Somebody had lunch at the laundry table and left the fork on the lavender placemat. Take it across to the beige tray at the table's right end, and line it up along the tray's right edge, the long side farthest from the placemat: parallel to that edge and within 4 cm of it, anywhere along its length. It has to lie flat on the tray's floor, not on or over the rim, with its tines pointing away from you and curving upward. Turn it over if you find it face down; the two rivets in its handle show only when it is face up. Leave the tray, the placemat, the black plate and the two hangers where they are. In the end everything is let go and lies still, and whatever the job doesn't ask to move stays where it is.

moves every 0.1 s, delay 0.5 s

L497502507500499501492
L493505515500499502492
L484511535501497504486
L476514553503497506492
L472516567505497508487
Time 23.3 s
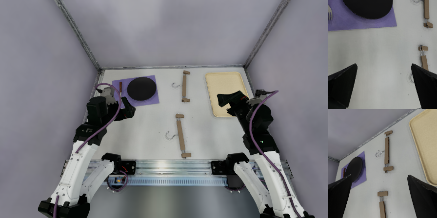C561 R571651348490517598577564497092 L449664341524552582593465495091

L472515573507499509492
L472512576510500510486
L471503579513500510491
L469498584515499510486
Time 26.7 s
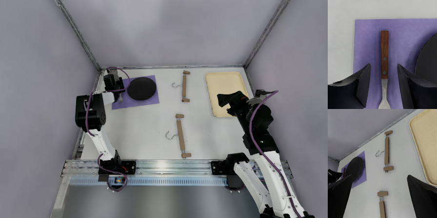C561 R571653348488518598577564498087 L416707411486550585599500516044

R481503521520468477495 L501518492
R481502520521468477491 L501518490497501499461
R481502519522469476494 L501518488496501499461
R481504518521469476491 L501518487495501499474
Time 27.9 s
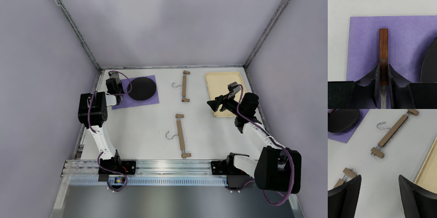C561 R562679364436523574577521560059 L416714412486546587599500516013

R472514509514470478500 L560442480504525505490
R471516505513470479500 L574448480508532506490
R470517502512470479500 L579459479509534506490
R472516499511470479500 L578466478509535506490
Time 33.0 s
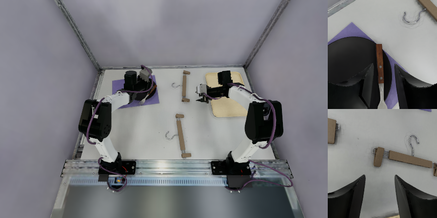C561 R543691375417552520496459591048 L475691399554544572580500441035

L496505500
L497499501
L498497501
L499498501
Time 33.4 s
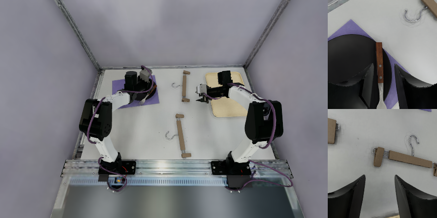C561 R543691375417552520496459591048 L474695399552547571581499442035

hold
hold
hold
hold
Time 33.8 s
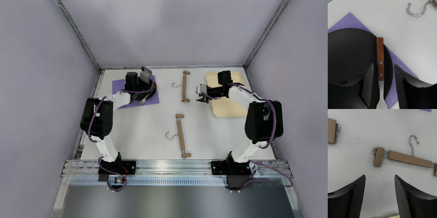C561 R543691375417552520496459591048 L474696399551549571582499443035

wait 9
L497505498
L494511497500499500500
L494520496499498501496
L495531496
L497537494497498502495
L497539495497498502500
L497533495497498502500
L498524496
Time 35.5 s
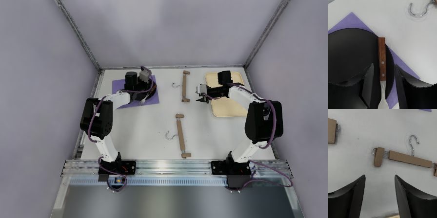C561 R543691375417552520496459591048 L472696400550548572583499444035

L499517497
L499514496
L499515495
L499515494
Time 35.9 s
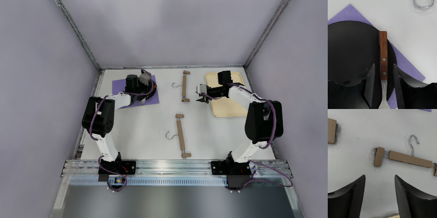C561 R543691375417552520496459591048 L472704399549550571583498444030

L499516494
L499516494
L499515494
L500510496
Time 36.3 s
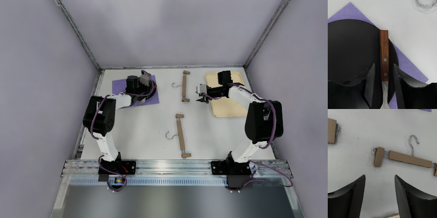C561 R543691375417552520496459591048 L472704400549549572583499445030

L500502499
L501498501
L500497501
L500498500
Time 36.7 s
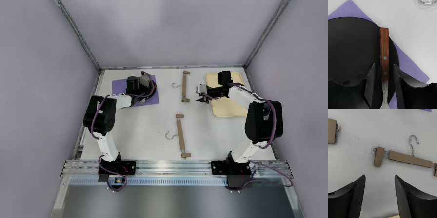C561 R543691375417552520496459591048 L471707399548551572584499445030

hold
hold
L500499500500500500469
L500499500500500500469
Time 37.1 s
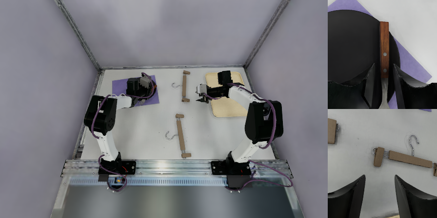C561 R543691375417552520496459591048 L471708398547551572584499446030

L501500500500500500480
L500500500500500500486
L500500500500500500486
L500500500500500500486
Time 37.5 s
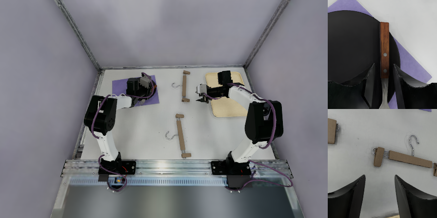C561 R543691375417552520496459591048 L471708398547551572584499446020

hold
hold
L500491500
L500481500
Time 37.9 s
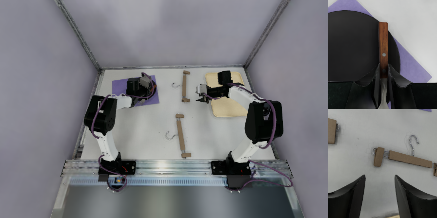C561 R543691375417552520496459591048 L471708398547552572584499446014

L506460497502504501490
L511440494504508501490
L530432487509516503490
L549432481514525504490
L566451471515532505490
L573470465513535507490
L572483465514535507490
L571485467515534507490
L571488470517534506490
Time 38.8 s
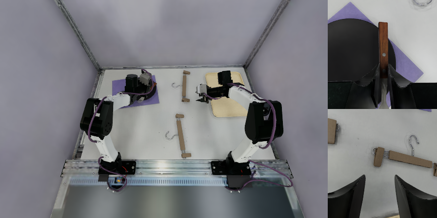C561 R543691375417552520496459591048 L478693395553548569577506437014

L572493473517534506490
L565502478517535506490
L558508483517535506490
L541508490515530504490
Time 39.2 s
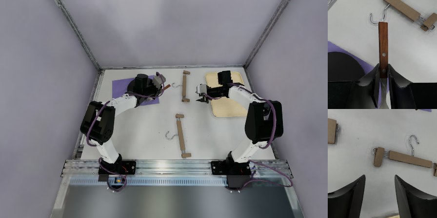C561 R543691375417552520496459591048 L496691385568547556556516418014

L530504494513526503490
L520498496509518501490
L514494496506513499490
L511493495503509499490
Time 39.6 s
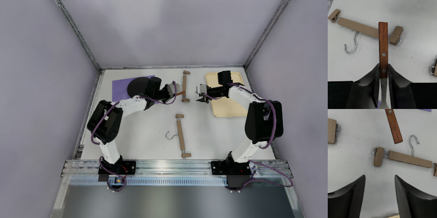C561 R543691375417552520496459591048 L515694378580547538526531409014

L509494495501507499490
L509494496501506499490
L509494496500505498490
L508495496500504498490
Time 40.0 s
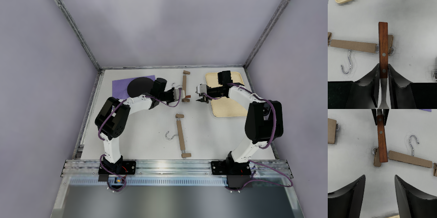C561 R543691375417552520496459591048 L521696377584546529509541409014

L505498496499503499490
L503501497
hold
hold
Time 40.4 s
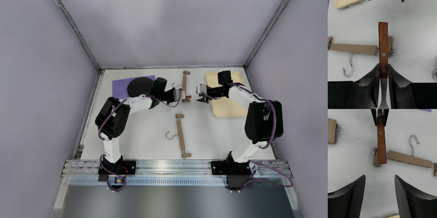C561 R543691375417552520496459591048 L522695377585545527506542410014

hold
hold
hold
R493501500
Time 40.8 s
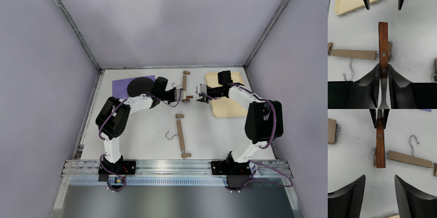C561 R543691375417552520496459591048 L523694376586545525504541409014

R486502500
R479505502
R473509504
R475512506
R479515508
R486517508499502499489
R490519507498502499489
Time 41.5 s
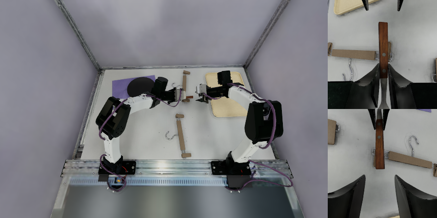C561 R540691375417552519495459591048 L523695376586545524504541409014

R494518505497502499492
R496516503497502499500
R497515502497502499500
R497515501497501499500
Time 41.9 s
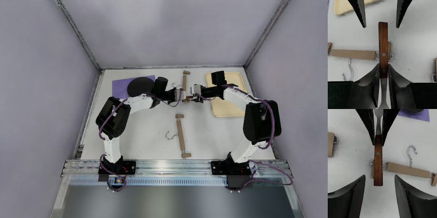C561 R534691376416551520495456590046 L523695376586545524504541409014

R497515500497501499500
R497515500497501499500
R497514500497501499500
R498510500
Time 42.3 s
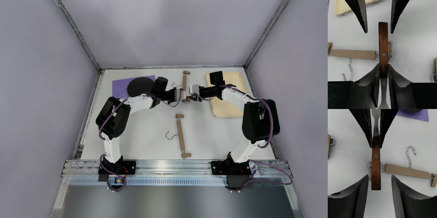C561 R533692377417551521495456590038 L523695376586545524504541409014

R499504501
hold
R500498501
hold
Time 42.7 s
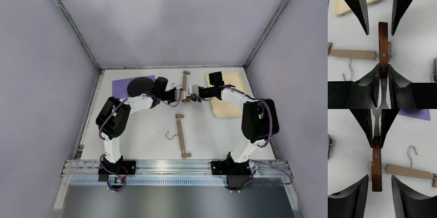C561 R532695377417552520495459591038 L523695376586545524504541409014

hold
hold
R500499500500499500462
R500499500500499500462
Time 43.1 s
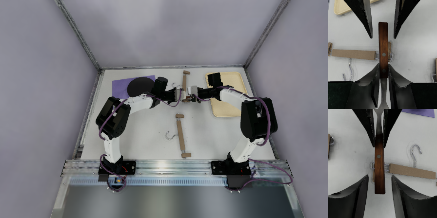C561 R532696377417553520496459591038 L523695376586545524504541409014

R500499500500499500475
R500499500500499500484
R500499500500499500484
R499499500500499500484
hold
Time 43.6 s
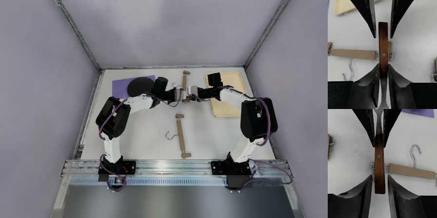C561 R532696377417553520496459591016 L523695376586545525504541409014

hold
L500500500500500500536
L499500500500500500536
L493497498500500500533
R499498502 L487494497
R504496503 L470488492
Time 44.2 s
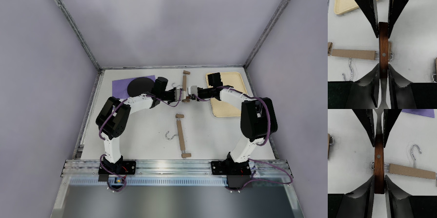C561 R532696377418553520496459591016 L523695376586545525504541409014

R509496503 L454481486
R524494505501503502490 L438473482
R537493506500505502490 L435467480501502498500
R554491509498512504490 L442473476500504498500
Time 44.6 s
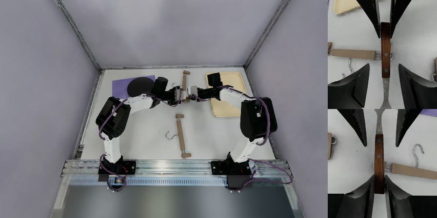C561 R533696376418554519495460592016 L523695376586545525504541409049

R562487509497516505490 L451484473498506499500
R563484509496522507490 L465496474496506500500
R562481507496526508490 L476502476495506500500
R561481506495529510490 L487504479495506500500
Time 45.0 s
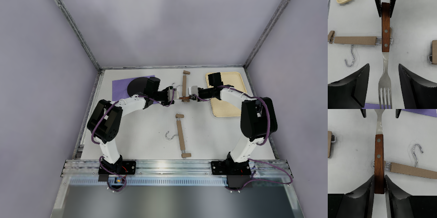C561 R539696378418553521498461592016 L505687375585544530509544410049

R561482507495530510490 L493503481496505499500
R563485511495531510490 L496502485497504499500
R564487511495532510490 L497500486497503498500
R565490511494533509490 L497499488497503498500
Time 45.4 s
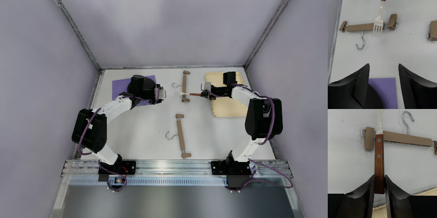C561 R557695383422552535517464592016 L494683372585544530508545411049

R567493511494534509490 L497499488497503498500
R569496512494535508490 L497499490498503499500
R571499513495536507490 L498500493
R572505514494536507490 L500501496
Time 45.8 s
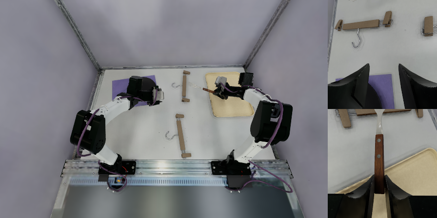C561 R579692386433549555549474583016 L493684370585545527506543410049

R573511515494536507490 L500503498
R573516516494537507490 L500502500
R573517515495537506490
R566518513496538505490
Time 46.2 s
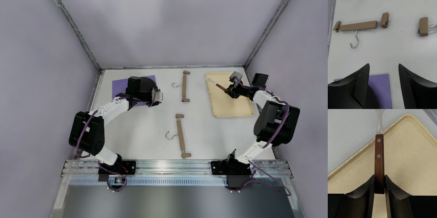C561 R596692389446549569572483568016 L493683368586544525504542410049

R559518512497538505490
R546512510498534503490
R537506509499529502490
R527499507501521500490
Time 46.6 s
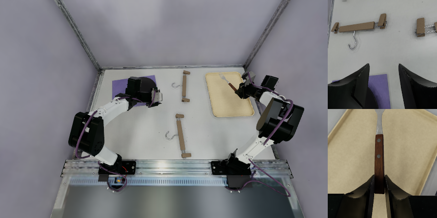C561 R614699391466553577590495543016 L493684367586544524504542409049

R521494506503515499490
R517492506504510498490
R515492506505508498490
R513492505504506498490
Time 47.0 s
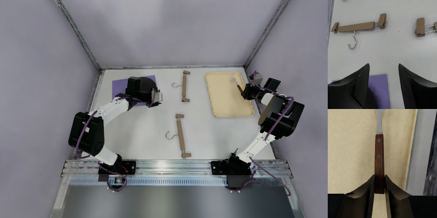C561 R627707393488559580599503513016 L493684367586544524504542409049

R513492505504506497490
R510494504504505498490
R507495504503503498490
R504497502
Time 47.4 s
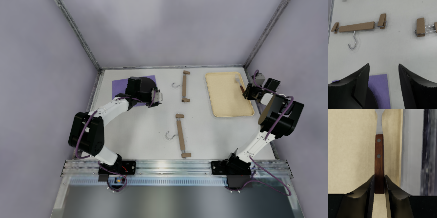C561 R629707393492560580600504507016 L493684367586544524504542409049

hold
R500501498
R499502498
R499502497
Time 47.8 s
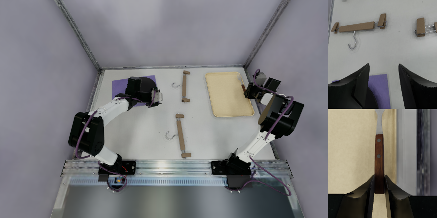C561 R631705395496557582600502503016 L493684367586544524504542409049

R499502497
R499502498
R499502498
R498502498
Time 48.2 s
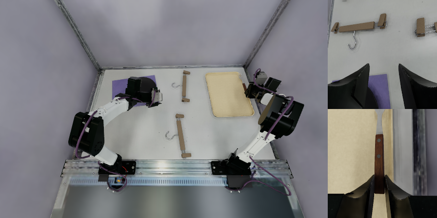C561 R632705395497556583600501502016 L493684367586544524504542409049

R498502498
R498501498
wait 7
R499508500
R499516500
R500524500
R501528503
R502526504
R502520505
R502510506503501499490
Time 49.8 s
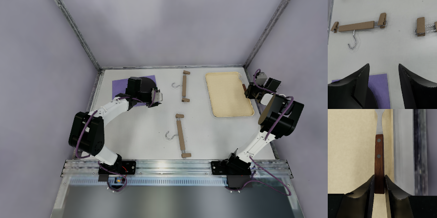C561 R631707394497557582600502502016 L493684367586545524504541409049

R503505505
R502505504
R502505504
R502505504
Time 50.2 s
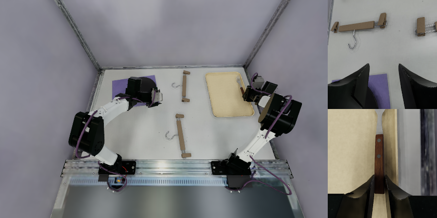C561 R630714393496559581600503502016 L493684367586545524504542409049

R502505503
R501505502
R501503502
R500502501
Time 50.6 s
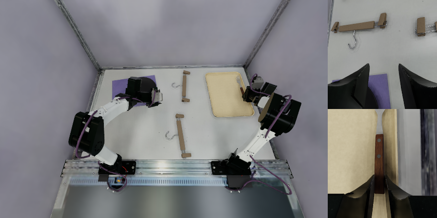C561 R631713394497557582600502503016 L493684367586545524504542409049

R501502500
R501502499
R501502498
R500502499
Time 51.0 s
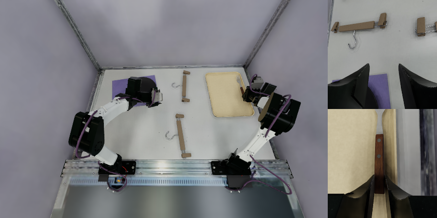C561 R631714394497556583600501502016 L493684367586545524504542409049

R500502499
R499502499
R500502499
R500502499
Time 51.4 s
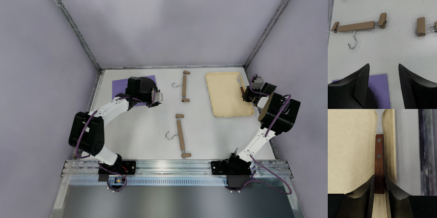C561 R631714395498556583600502502016 L493684367586545524504542409049

R500502499
R499502499
R499502499
R499502499
R500502499
R499502499
R499502499
R500502499
R500502499499500500514
R500501499499500500509
R499501499499499500509
hold
R500497499
R500493499
R499480499
R499467499
R497450497500500499519
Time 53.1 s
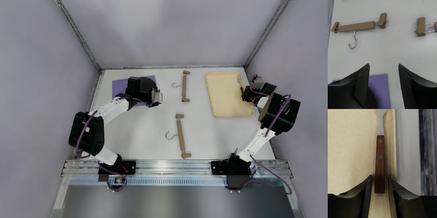C561 R631714395497556583600502502025 L493684367586545524504542409049

R496433497502500498519
R494422498505499497514
R493419499508499496500
R491435498507499496500
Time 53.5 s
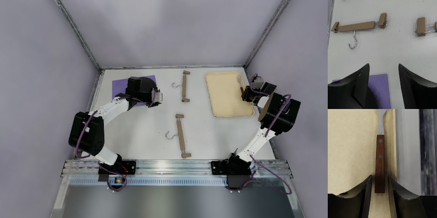C561 R631714394497559581600504501028 L493684367586545524504542409049

R490452496506499497500
R492466500505499497500
R494471503506498497500
R496472505506498497500
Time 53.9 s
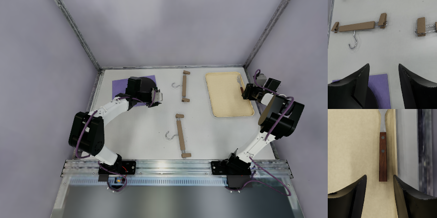C561 R630702391497561579600504500044 L493684367586545524504542409049

R497471507507498497500
R497470507508498497500
R498468509509498496500
R498469509509498496500
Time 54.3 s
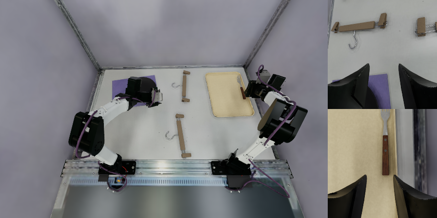C561 R628697389498562578600504500044 L493684367586545524504542409049

R499476508507499497500
R500486507505499498500
R501495506503499499500
R501500503
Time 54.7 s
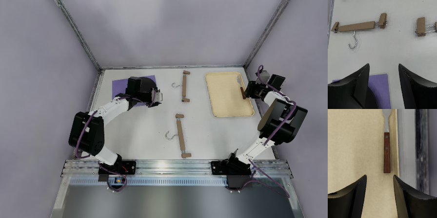C561 R628696388497562578600504500044 L493684367586545524504542409049

R500501502
R500502501
R500503500
R500503500
